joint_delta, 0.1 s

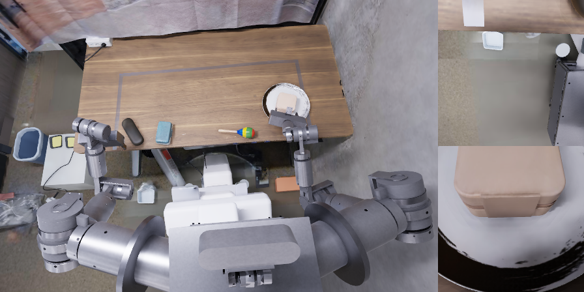R joints 112 -95 -88 -102 -35 84 23, 534 -331 82, 66 -25 -71, -34 -94 1, 96. L joints 56 73 -87 -107 -13 141 -20, 415 534 94, 2 0 -100, 0 -100 0, 96. Camera 24 37 1221, 30 -1 -95, -8 -100 -1

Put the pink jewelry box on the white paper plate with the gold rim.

R514477489449478553468500
